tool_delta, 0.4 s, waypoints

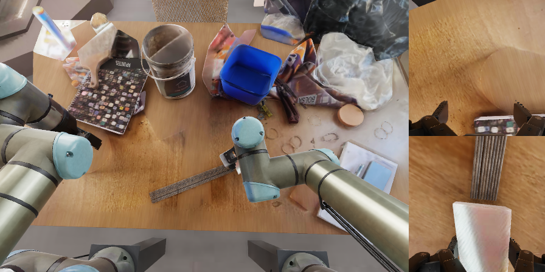R 155 760 208, 17 98 8, -45 1 89, 65. L -370 618 222, 1 100 0, -93 1 37, 87. Camera 794, 0 93 36, 100 1 0

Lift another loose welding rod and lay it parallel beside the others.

R491501489499507500483 L500500500500500500500
